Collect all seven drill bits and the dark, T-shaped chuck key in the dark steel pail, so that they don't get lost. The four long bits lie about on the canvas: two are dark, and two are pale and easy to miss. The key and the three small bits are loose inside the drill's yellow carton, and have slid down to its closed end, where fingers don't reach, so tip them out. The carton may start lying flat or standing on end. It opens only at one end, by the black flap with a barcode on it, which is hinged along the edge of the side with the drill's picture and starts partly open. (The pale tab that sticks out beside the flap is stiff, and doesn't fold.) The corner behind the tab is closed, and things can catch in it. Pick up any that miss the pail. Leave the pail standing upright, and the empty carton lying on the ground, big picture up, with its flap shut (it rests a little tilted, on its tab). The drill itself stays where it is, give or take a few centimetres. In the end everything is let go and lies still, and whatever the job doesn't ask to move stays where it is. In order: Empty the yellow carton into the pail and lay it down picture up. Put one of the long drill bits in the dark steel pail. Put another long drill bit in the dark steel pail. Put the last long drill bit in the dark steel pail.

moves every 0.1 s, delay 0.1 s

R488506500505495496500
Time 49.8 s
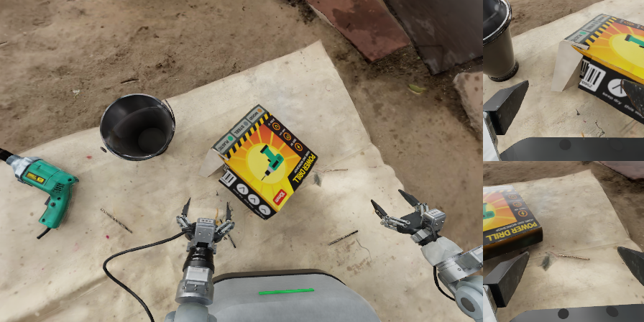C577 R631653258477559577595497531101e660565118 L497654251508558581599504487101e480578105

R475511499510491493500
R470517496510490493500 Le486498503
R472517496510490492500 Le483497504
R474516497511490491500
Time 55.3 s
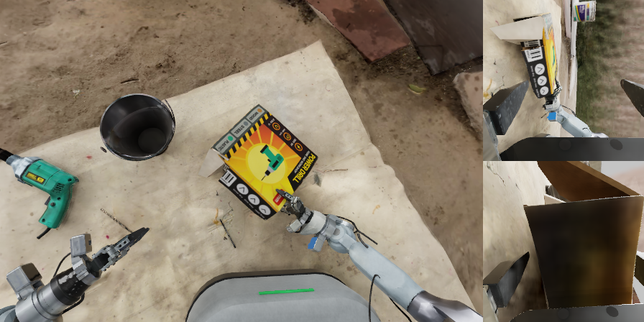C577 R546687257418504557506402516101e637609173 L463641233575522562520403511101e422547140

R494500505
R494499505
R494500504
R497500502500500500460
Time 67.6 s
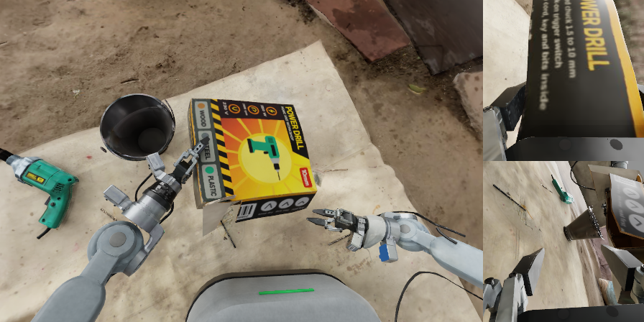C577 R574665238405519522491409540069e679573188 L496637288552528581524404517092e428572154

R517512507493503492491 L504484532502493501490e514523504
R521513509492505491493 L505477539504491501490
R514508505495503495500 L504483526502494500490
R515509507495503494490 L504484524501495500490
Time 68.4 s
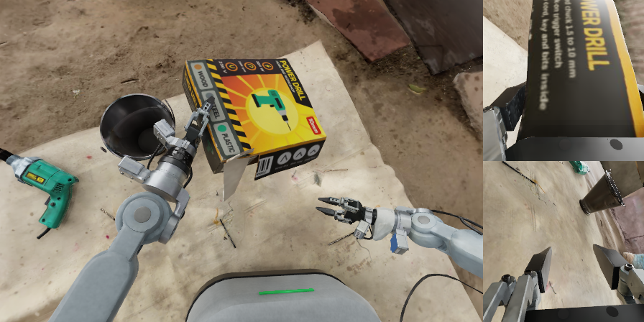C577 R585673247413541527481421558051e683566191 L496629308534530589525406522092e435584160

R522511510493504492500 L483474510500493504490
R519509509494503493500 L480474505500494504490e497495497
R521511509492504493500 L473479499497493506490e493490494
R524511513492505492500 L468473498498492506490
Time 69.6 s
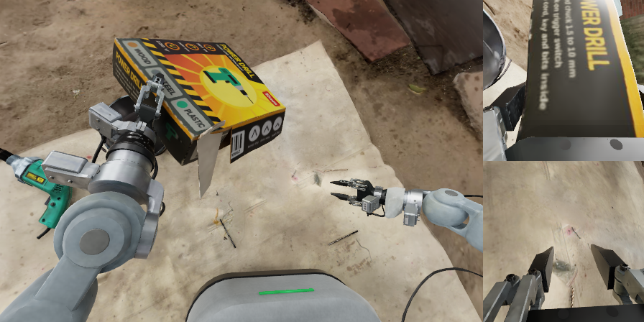C577 R605685262434572522475451583046e684560196 L465608306498548588537419545092e426570159

R518506511496503495500 L480481500500495504490
R519507509495503495500 L480482499499495504490
R523510509492504493500 L472481496497494506490
R526509515492505492500 L467473498498493507490
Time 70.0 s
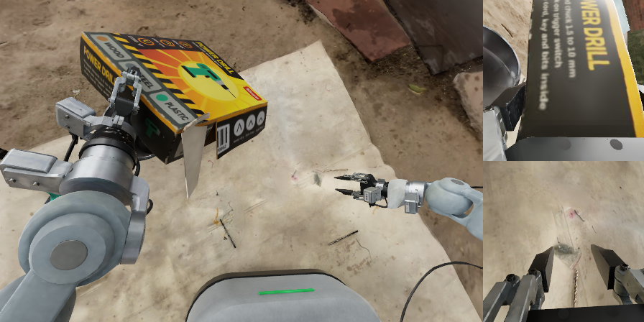C577 R611688267441578518475461589046e683561199 L455601304487551585540424551092e423565160

R519506510495503494500 L479482499499495504490
R520506510495503494500 L479486499499495503490
R524509510492505493500 L470488496497494504490
R527509515491505492500 L463483496497493505490e498494498
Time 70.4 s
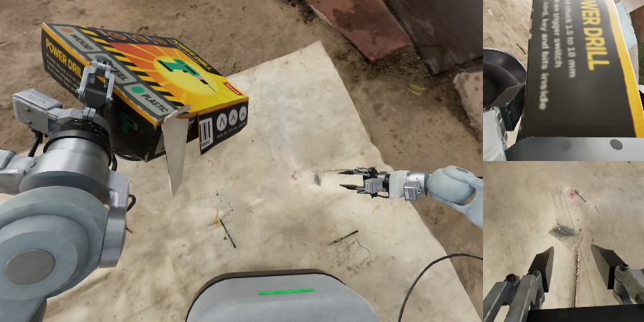C577 R616691270447584514477470592046e682561202 L447597302479553582540428557092e421561160

R519505509495503495500 L476488498499496503490e500500499
R519504510496504495500 L476492498499496502490
R524508508492505493500 L468496495497495502490
R526508514492505492500 L460495495497494503490
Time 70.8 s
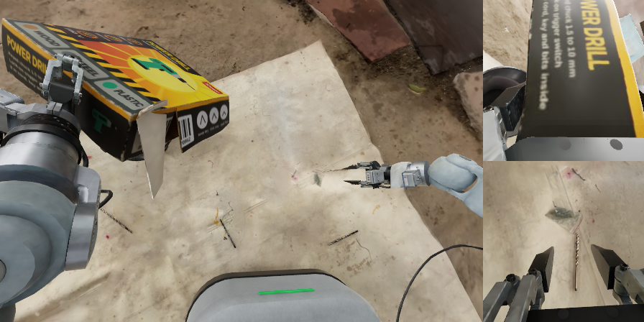C577 R623694275456589508480482596046e679563207 L435594299471557577540434564092e421559159

R520505510495503495500 L473495497499496502490
R521505508494504495500 L473496496499496501490e503506495
R525507508492505493500 L467497494498495501490
R526507513492505492500 L459495493497493502490
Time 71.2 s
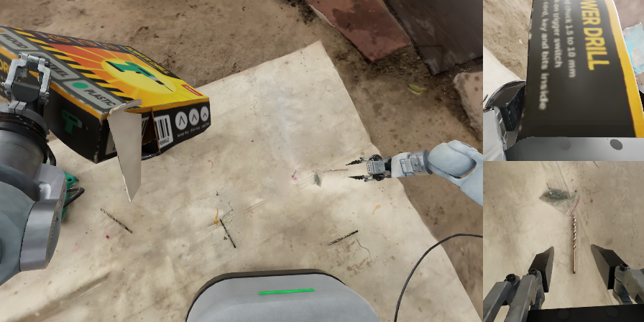C577 R630696280463593501484493599046e676565212 L423594296465559573538437568092e421559157

R521505507495503494500 L472496496498495502490
R513503502498502497500 L473495497499496502490
R510503497 L467496495498495502490
R507502497 L459495493497494502490
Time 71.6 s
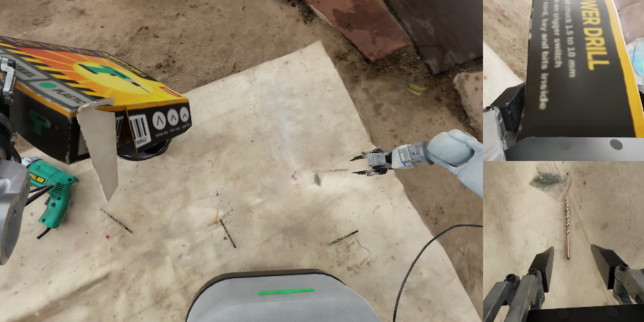C577 R633697283467594498487497599046e673566216 L411593293459561568535441573092e421559156

R507501497 L472496495498496501490
R507501497 L472496496499496501490
R506501497 L467497494497495502490
R506501497 L462496492497494502490
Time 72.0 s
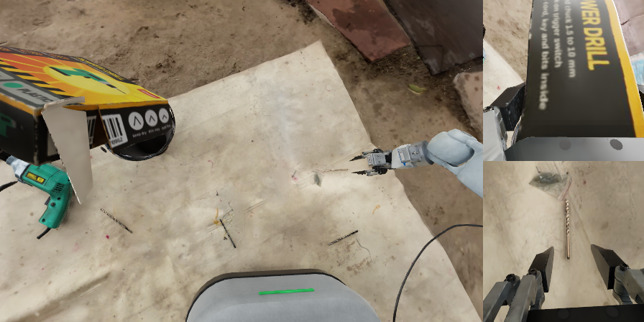C577 R633697283467595498487497599046e673566216 L402593291455563564533445577092e421559155

R506501497 L473495496499496501490e501502502
R505501497 L477496497499496501490
R505501497 L478496497499496501490
R504501498 L479495497499497501490
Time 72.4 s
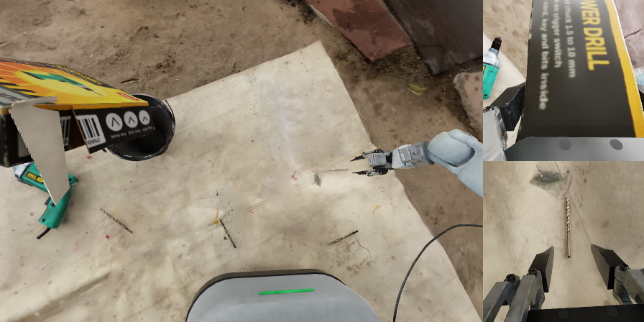C577 R634697283468595498487497599046e673566216 L391593288450564558529449581092e421558156

R504501498 L483495498500498501490
R504501497 L486495499500498501490
R504501497 L488496499
R504501498 L489496499500498501490
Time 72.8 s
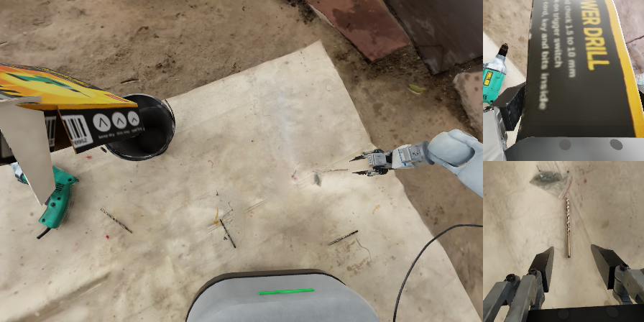C577 R634697282468595498487497599046e673566216 L386593287449565556528451582092e421558156

R504502498 L490496499
R504502498 L490497499500498501490
R504501497 L490497499
R504501497 L492496500
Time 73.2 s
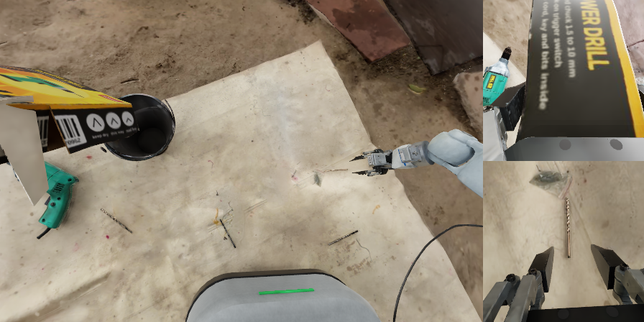C577 R634697283468595498487497599046e673566216 L383593286447565555527452583092e420557156

R504501498 L495496500
R504501498 L497496501
R504501498 L498497501
R504501498 L498497501
R504501497 L498497501
R504501498 L498497501
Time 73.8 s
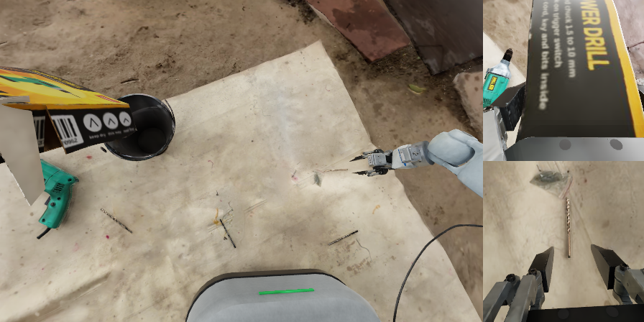C577 R634697282468595498487498599046e673566216 L382593286447565555527452583092e420557156

R503501498 L498497501
R502501498 L498497501
R502501498 L498497501
R502501498 L499498501
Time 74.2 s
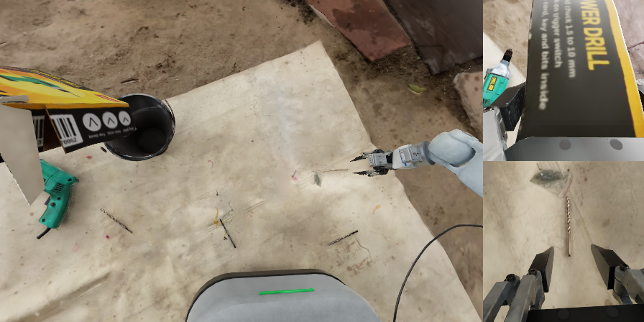C577 R634697282468595498487498599046e673566216 L382592286447565555527452583092e420557156

R502501498
hold
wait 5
L508496500503504504490
L516492501506508508490
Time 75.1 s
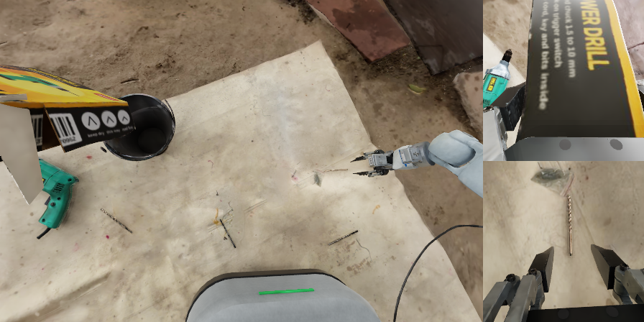C577 R635697282468595498487498599046e673566216 L382590287446561557530450581092e422559154

L523495500507510508490
L523494500508510509490
L522493500508510509490
L522494499507510508490
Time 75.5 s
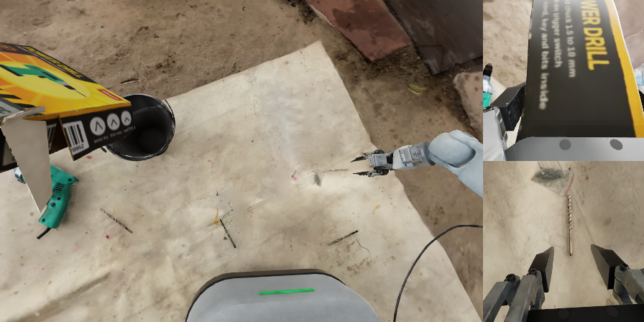C577 R635697282468595498487498599046e673566216 L389587288447548570546447571092e426564147

L521494499507509508490
L521494499507509509490
L521495499507510509490
L521496499507510508490
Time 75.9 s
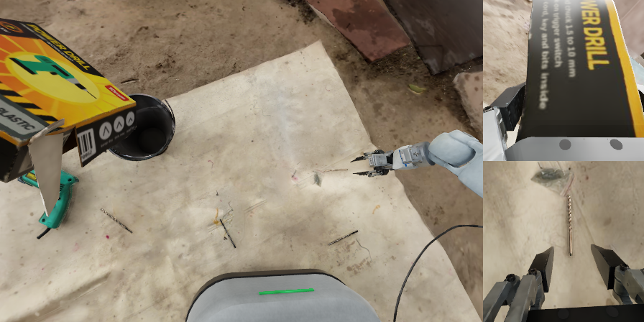C577 R635697282468595498487498599046e673566216 L398581289453530583565448555092e433568137

L519497495508508508490
L519498493508508508490
L520505487508508508490
L518506483509507508490
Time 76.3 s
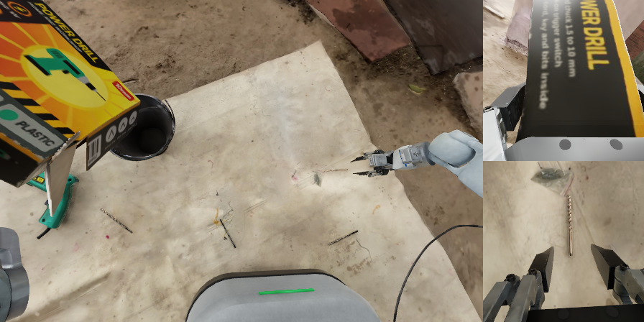C577 R635697282468595498487498599046e673566216 L406578288462511592579452539092e439569128

L516510478509506507490e527507473
L514510476510505507490e528508475
L514512475510505507490
L515512475510506507490
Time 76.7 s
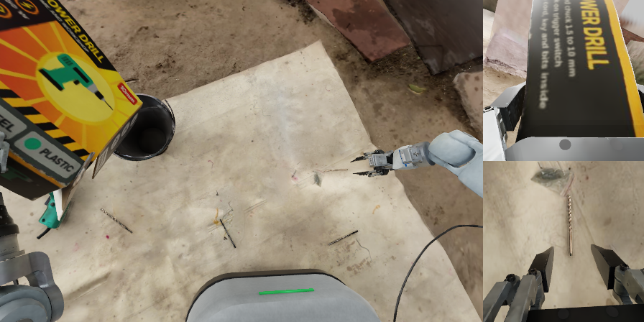C577 R635697282468595498487498599046e673566216 L413578279471491595588458523092e448571119

L507511484505503503490
L504511487504502503490
L509505485507503505490
L507510484506503504490
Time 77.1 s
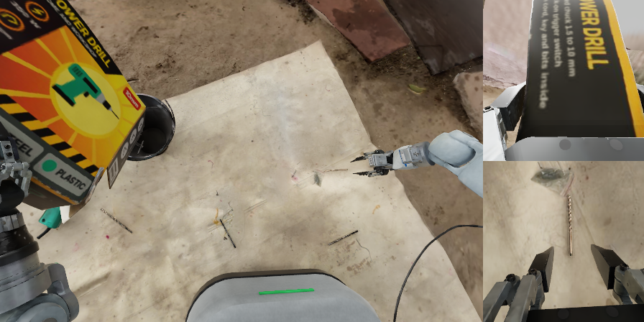C577 R635697282468595498487498599046e673566216 L418580273477479595592463514092e454573115

L504507491503501501490
L502505494502501501490e512509498
L505503493503502502490e515512498
L502504492503501502490
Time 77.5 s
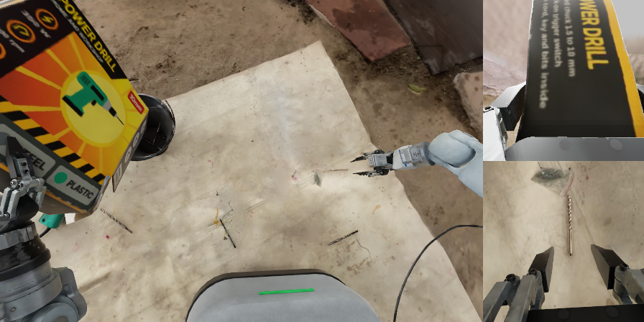C577 R635697282468595498487498599046e673566216 L420581270481474595593465509092e458575114

L501503492503500502490
L503503493503501501490
L504504493503501501490e517513500
L503504494503501501490e519516501
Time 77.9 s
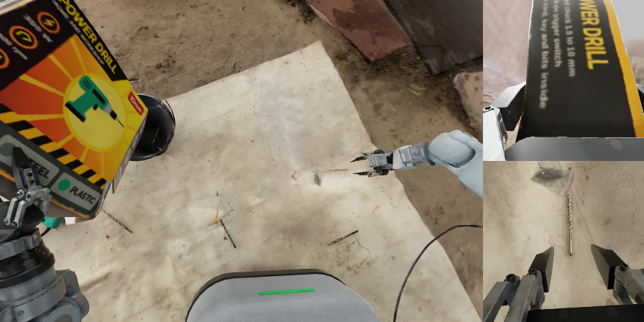C577 R635697282468595498487498599046e673566216 L422582267485469594595469505092e462578114

L499502496
L498501499
hold
hold
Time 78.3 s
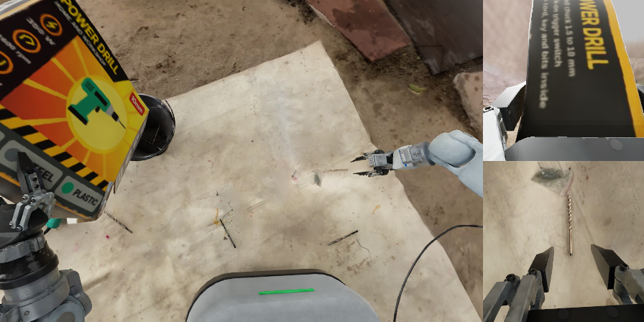C577 R635697282468595498487498599046e673566216 L422582266485467593595469504092e464580114

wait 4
L512494505498504494490
L524488510497509488490
L532489513497511486490
L531498513496510486490
L530512512495509487490
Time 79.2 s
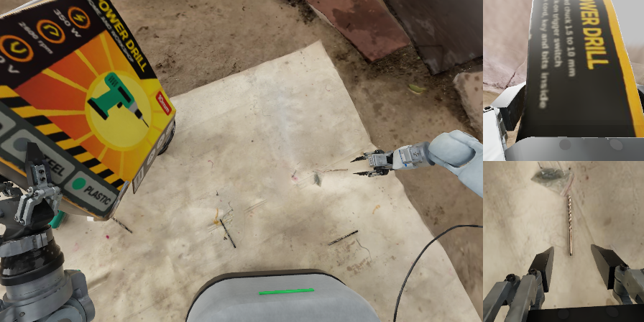C577 R635697282468595498487498599046e673566216 L430580271490473596588453496092e463578113

L530519512494509488490
L521517509495506491490
L520515508496505492490e500505504
L523521509495505491490
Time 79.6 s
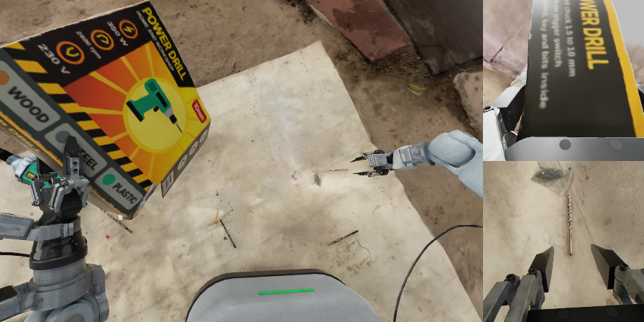C577 R635697282468595498487498599046e673566216 L441588276497482598578438491092e461578115

L524522509495505491490
L525522508495505491490
L527523508495505491490
L529524508494505491490
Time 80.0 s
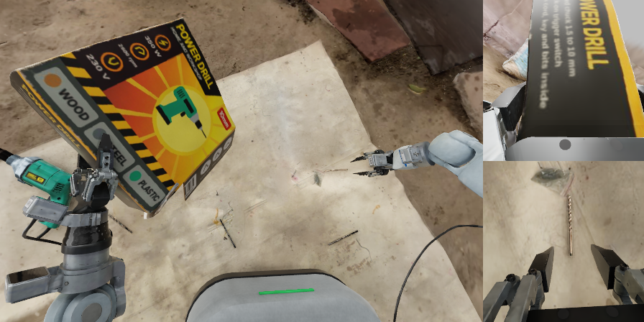C577 R635697282468595498487498599046e673566216 L451598279502489599568427491092e461581117

L517514505496503494490
L518512504497503495490
L525517505496504493490
L532522505495505491490
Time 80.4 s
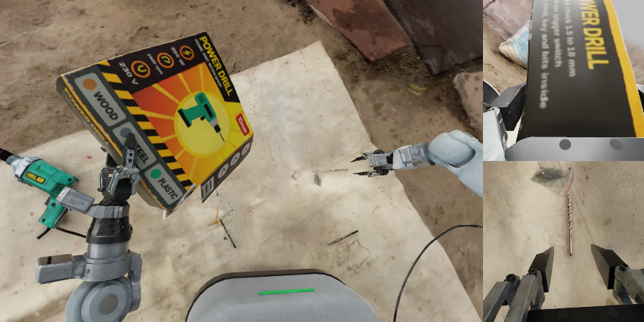C577 R635697282468595498487498599046e673566216 L460605282507495600560421492092e461583118

L519514502497502495490
L519514502497502495490
L525518502496503493490
L531522502495504492490
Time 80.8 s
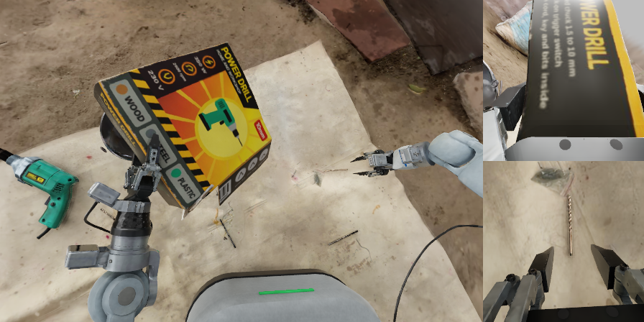C577 R635697282468595498487498599046e673566216 L468611283509499600554416494092e462585120

L519513501497502495490
L519513501497502495490e509508502
L524519502496503494490
L530524502495503493490
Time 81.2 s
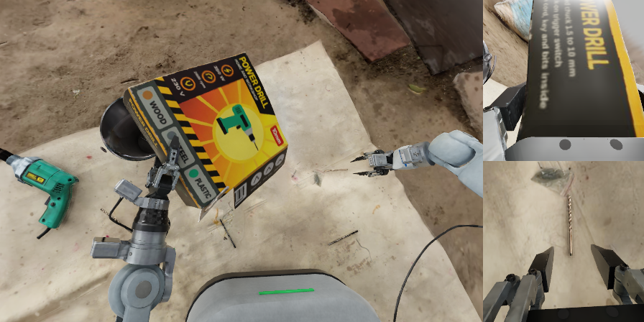C577 R635697282468595498487498599046e673566216 L477617284513503599546411497092e465588121

L518515501497502496490
L518516501497502495490
L521522502496503494490
L527528502495503492490
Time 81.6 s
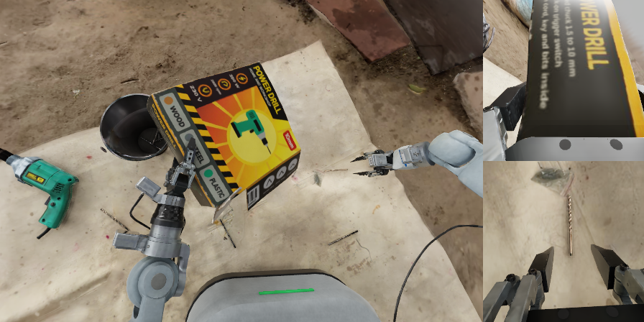C577 R635697282468595498487498599046e673566216 L485625284517507598540408500092e467591123

L515517501497502495490
L514519502497502496490
L515526504496502494490
L520533504495503492490
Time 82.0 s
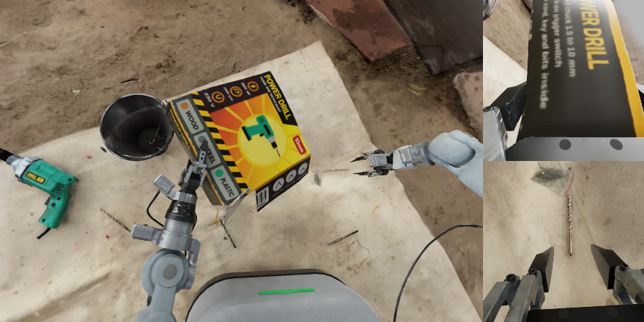C577 R635697282468595498487498599046e673566216 L493636286521511597531405504092e469595127

L515534505496503493490
L511535507496503494490
L509537507496503494490
L506522504497502496490
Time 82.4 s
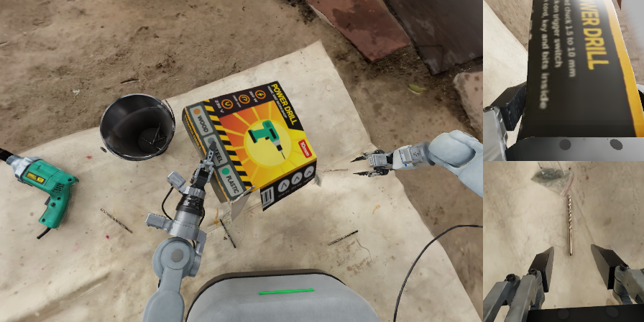C577 R635697282468595498487498599046e673566216 L498649289526514595522403508092e471600133

L505523504497502496490
L506529507497502495490
L506537508496502494490
L505524504497502496490
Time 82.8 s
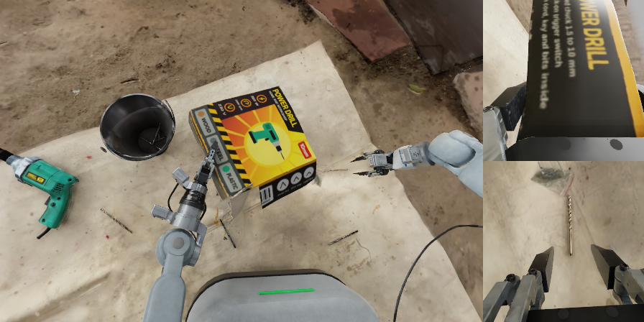C577 R635697282468595498487498599046e673566216 L500661291530516594516402512092e472603140

L504523505498502497490
L506529508498502495490
L506536509496502494490
L508537509496502494490
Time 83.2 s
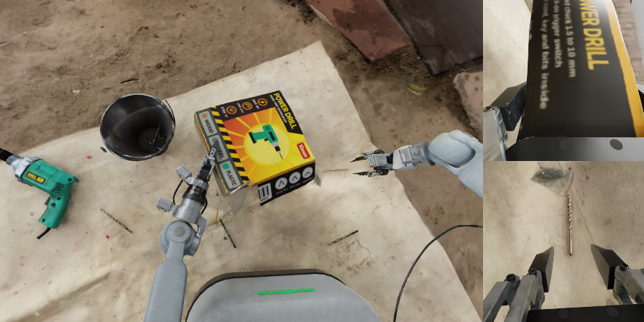C577 R635697282468595498487498599046e673566216 L502671294534517593510402515092e474607148

L509536510497502494490
L510532508497502495490
L508528506497501496490
L507523505497501497490
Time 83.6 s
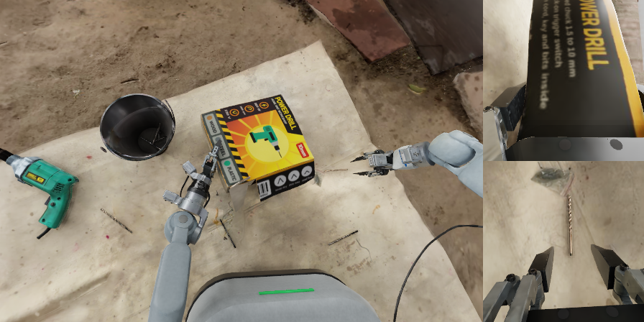C577 R635697282468595498487498599046e673566216 L505682297537518591504402518092e476610158

L507519503498501497490e500503519
L505515503e498502517
L504512501499501499490
L502509501
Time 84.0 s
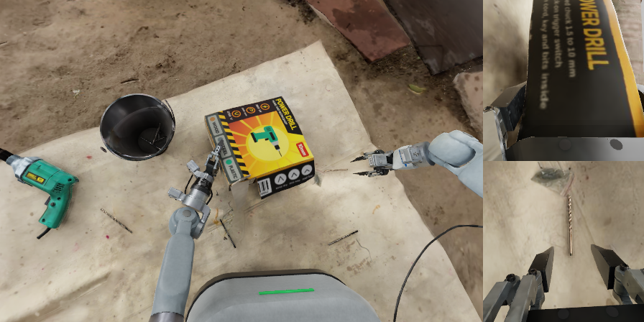C577 R635697282468595498487498599046e673566216 L507689299538518591501402520092e477612165

L502507501
L503508500
L503508499499501499490
L503508500
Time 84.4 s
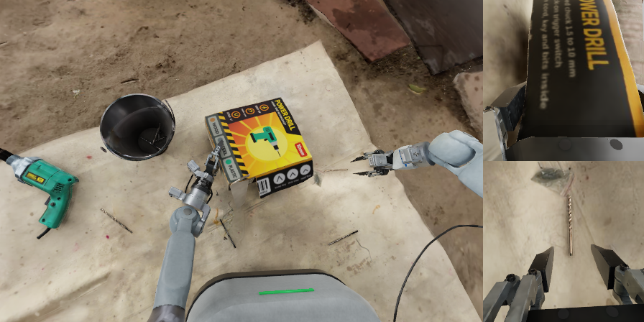C577 R635697282468595498487498599046e673566216 L507693300538519591500402520092e478612168

L503507501
L503504500
L502502499500500499514e495499504
L501500499500500499510e494499503
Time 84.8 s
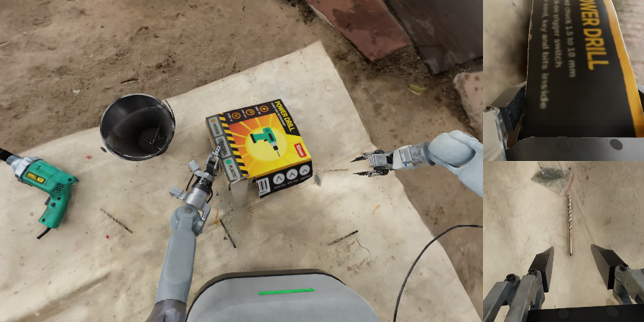C577 R635697282468595498487498599046e673566216 L508695300538519591499402521092e478612170

L502500499500501500508
hold
L500501498
L500502498
